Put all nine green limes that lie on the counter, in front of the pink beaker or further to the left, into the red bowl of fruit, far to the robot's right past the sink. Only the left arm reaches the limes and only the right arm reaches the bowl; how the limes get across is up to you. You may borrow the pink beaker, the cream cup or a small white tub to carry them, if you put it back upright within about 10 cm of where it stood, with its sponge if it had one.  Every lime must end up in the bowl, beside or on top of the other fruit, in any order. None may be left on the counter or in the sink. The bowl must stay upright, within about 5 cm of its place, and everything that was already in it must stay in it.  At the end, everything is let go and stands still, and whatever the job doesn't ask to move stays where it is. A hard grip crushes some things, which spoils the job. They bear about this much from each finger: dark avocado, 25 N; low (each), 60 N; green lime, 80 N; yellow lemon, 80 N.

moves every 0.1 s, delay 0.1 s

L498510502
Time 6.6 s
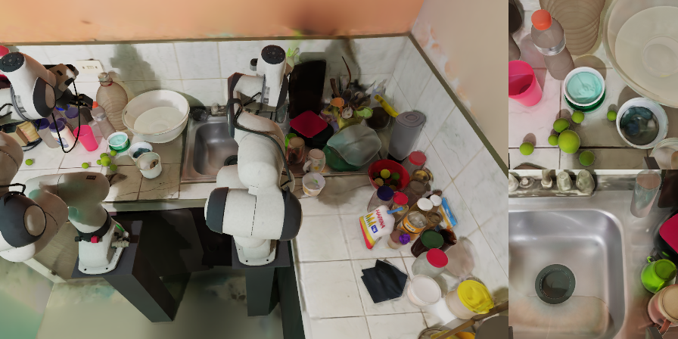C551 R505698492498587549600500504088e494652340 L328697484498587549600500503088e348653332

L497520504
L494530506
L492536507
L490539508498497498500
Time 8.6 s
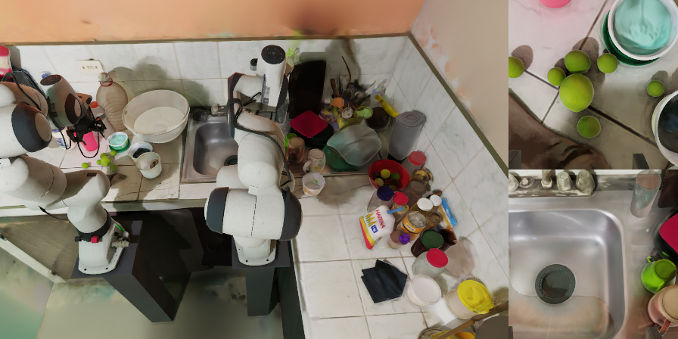C551 R505698492498587549600500504088e494652340 L319750490499599513582494556076e346625382

L492538515491483497500
L493538515492485498500
L493539515492486498500
L494528513494490499500
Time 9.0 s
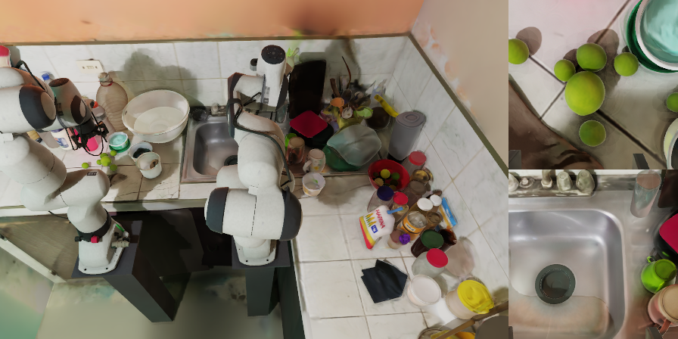C551 R505698492498587549600500504088e494652340 L317761492500600504573497568076e343624397

L494525512496492499500
L493522511497494500500
L494521510498495500500
L495515508499496501500
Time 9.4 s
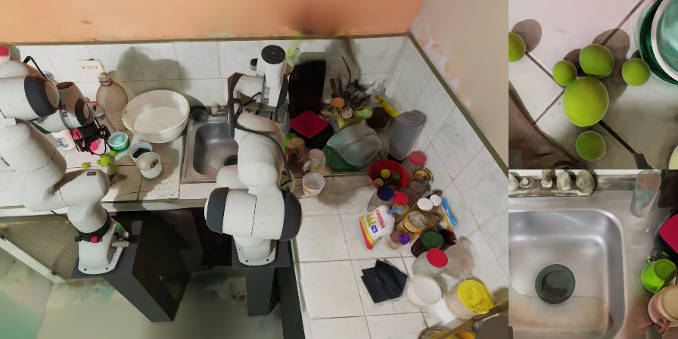C551 R505698492498587549600500504088e494652340 L316769494501600500569499572076e340625408

L495514508
L495512508
L495511507
L495510507
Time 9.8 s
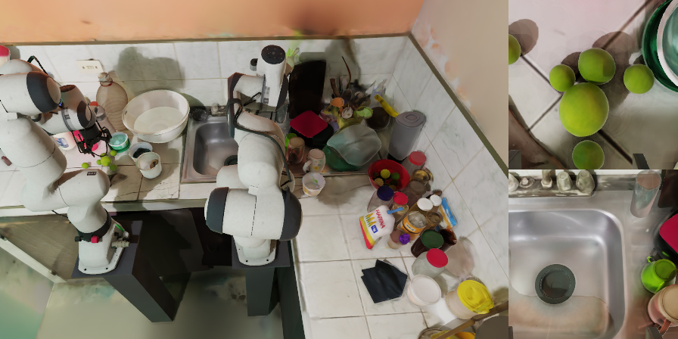C551 R505698492498587549600500504088e494652340 L316773495501600500568499573076e339626412

L495510506
L495510506
L494510506
L495508506
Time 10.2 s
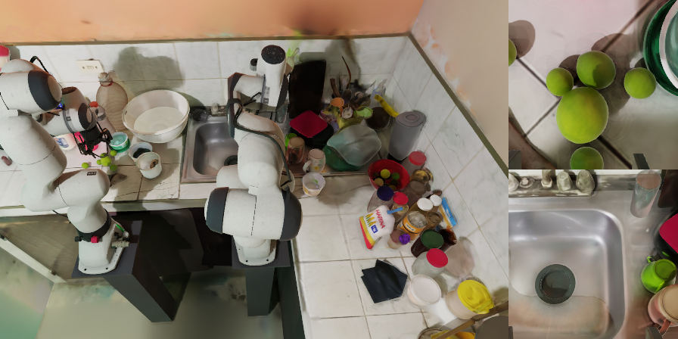C551 R505698492498587549600500504088e494652340 L315775496501600500568499574076e338627415

L495505505
L496503505
L496501505
L496500504
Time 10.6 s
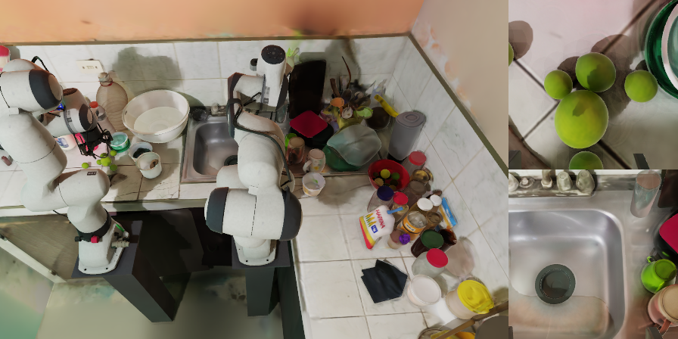C551 R505698492498587549600500504088e494652340 L315777496501600500568500574076e338627417

L496500504
L496501503
L497501502
L499501501
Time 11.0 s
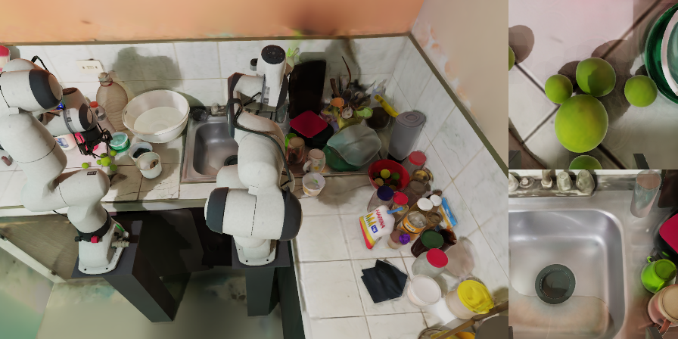C551 R505698492498587549600500504088e494652340 L314776497500600500567500574076e337627417

hold
hold
hold
hold
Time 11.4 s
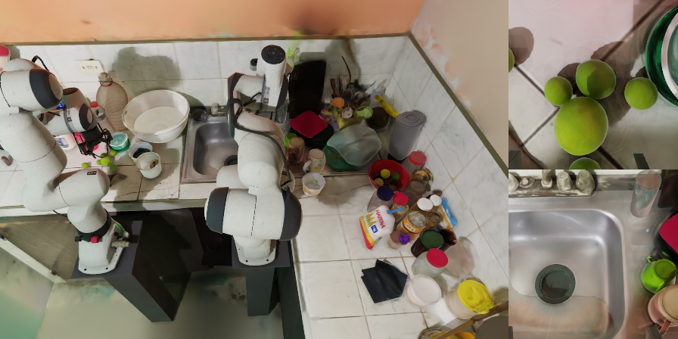C551 R505698492498587549600500504088e494652340 L314777497500600500567500574076e337628418

hold
L498507501
L496515502
L495523501
L496529501
L497531500
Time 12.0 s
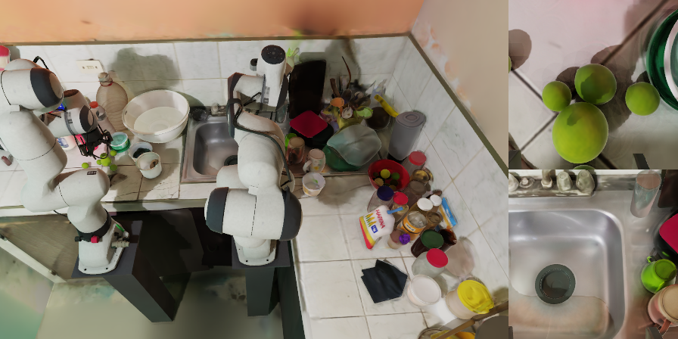C551 R505698492498587549600500504088e494652340 L314781497500600500567500574076e336629422

L497531501
L497528501
L497525501
L497519501
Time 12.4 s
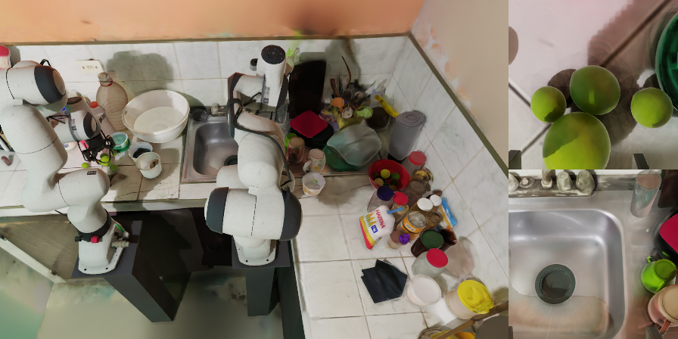C551 R505698492498587549600500504088e494652340 L314790497500600500567500574076e333632429

L497513501
L496507500
L496502500
L496500499
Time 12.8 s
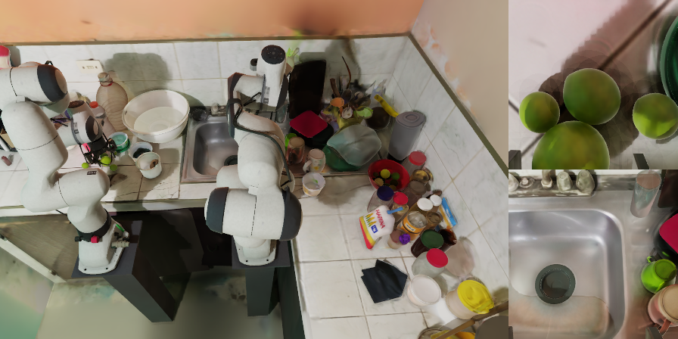C551 R505698492498587549600500504088e494652340 L314793498500600500567500574076e332634433

L496499499
L496499499
L497499499
L499499499500500500490
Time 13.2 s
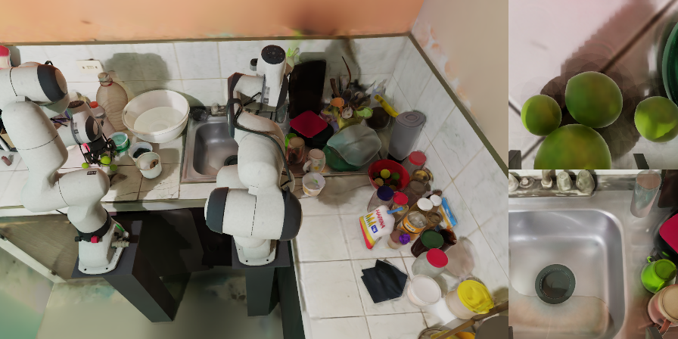C551 R505698492498587549600500504088e494652340 L313793498500600500567500574076e332634433

L500499499500501500490
L501499500500501500490
hold
hold
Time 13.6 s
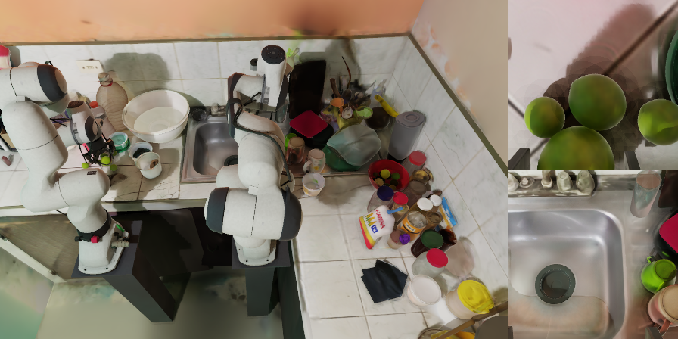C551 R505698492498587549600500504088e494652340 L313793498500600500567500574065e332634433

hold
hold
hold
hold
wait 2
